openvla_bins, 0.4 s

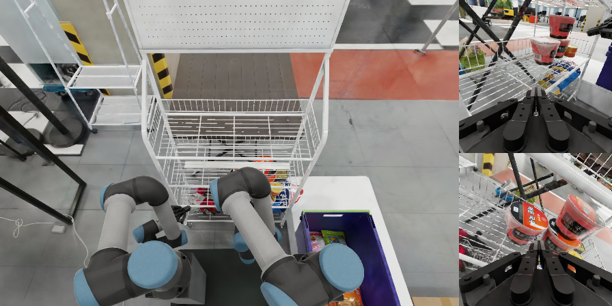R 83 253 1342, 11 -52 85, 87 -35 -33, 3. L -237 313 1398, 75 -33 57, 64 58 -51, 1. Camera 1817, -1 -54 -84

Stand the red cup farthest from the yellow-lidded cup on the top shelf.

130 128 137 132 121 134 0 140 127 137 127 129 124 2
